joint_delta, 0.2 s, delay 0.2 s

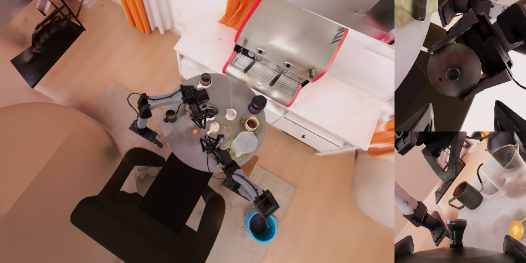R joints 67 65 28 25 -2 45, 141 -49 213, 35 92 -21, 60 -39 -70, 74. L joints -44 112 106 -68 63 -29, 189 7 258, -54 -73 -43, -8 -46 88, 50. Camera -78 -115 1263, 22 13 -97, 51 -86 0

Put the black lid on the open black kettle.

R495479494505487490495 L499501507500499496499
